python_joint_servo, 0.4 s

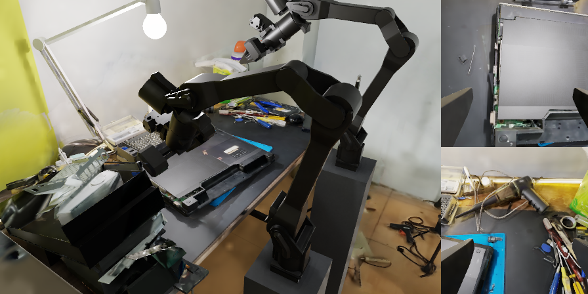R joints -1 71 73 -45 -1 0, 352 -232 270, 74 1 -68, 0 -100 -2, 86. L joints 2 78 57 -41 16 7, 326 195 139, 47 -26 -85, -21 -96 18, 86. Camera -144 737 594, 45 -73 -51, -85 -53 0
right.servo_j([-0.013, 1.236, 1.269, -0.779, -0.021, 0.004])
right.gripper.move(0.086)
left.servo_j([0.037, 1.353, 1.002, -0.722, 0.273, 0.131])
left.gripper.move(0.086)

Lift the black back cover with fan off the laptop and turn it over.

left.servo_j([0.042, 1.375, 0.940, -0.708, 0.325, 0.160])
